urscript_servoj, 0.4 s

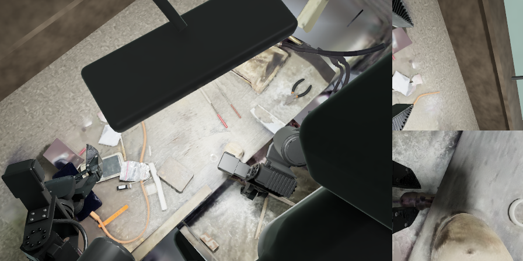R joints -15 -29 77 -104 -86 43 -66, 123 -23 -89, 9 6 -99, 54 -84 0, 29. L joints 21 12 27 -153 -7 71 -48, 377 329 247, 79 -22 -57, -27 -96 -1, 108. Camera 114 169 906, 23 -14 -96, -53 -85 0
servoj([-0.2617, -0.4984, 1.3465, -1.8071, -1.5009, 0.7579, -1.1522]) # right
rq_move(187) # right
servoj([0.3706, 0.2102, 0.4791, -2.6762, -0.1164, 1.2470, -0.8447]) # left
rq_move(0) # left

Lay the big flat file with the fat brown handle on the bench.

servoj([-0.2638, -0.5132, 1.3329, -1.8567, -1.5366, 0.7750, -1.1930]) # right
rq_move(255) # right
